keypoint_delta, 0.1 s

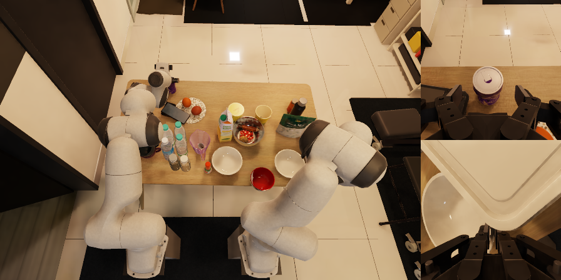R 505 1196 418, -34 88 34, 62 48 -62, 7. L -225 1108 956, 2 76 65, 100 0 -4, 72. Camera 1257, 2 89 45, 100 -2 0

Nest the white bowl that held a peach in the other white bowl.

R490454505500503491493496502 L500500500495500501504500500
